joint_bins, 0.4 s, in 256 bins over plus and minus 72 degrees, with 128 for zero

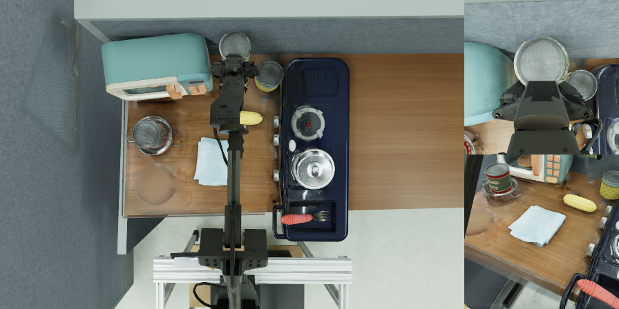R joints -2 41 -35 3 59 1, 522 -8 110, 41 -2 -91, -6 -100 0, 51. Camera 348 -10 748, -2 2 -100, -2 -100 -2

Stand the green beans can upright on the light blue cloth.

128 118 162 128 83 128 253
